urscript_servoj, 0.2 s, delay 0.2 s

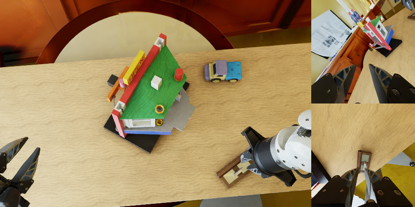R joints -52 -23 -3 -103 159 -4 -35, 220 -207 137, 2 28 -96, -81 -55 -18, 14. L joints 68 -12 6 -99 6 -21 45, 292 250 257, 78 -54 -33, -58 -39 -72, 32. Camera 110 14 1064, 29 -4 -96, -12 -99 0
servoj([-0.9162, -0.4064, -0.0520, -1.8027, 2.7781, -0.0683, -0.6095]) # right
rq_move(209) # right
servoj([1.1923, -0.2016, 0.1116, -1.7211, 0.0976, -0.3589, 0.7916]) # left
rq_move(151) # left

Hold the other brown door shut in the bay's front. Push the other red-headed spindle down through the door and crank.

servoj([-0.9215, -0.4230, -0.0382, -1.7521, 2.8727, -0.0561, -0.6475]) # right
servoj([1.4829, -0.3933, 0.0055, -1.4323, -0.3802, -0.7602, 0.8665]) # left
rq_move(148) # left
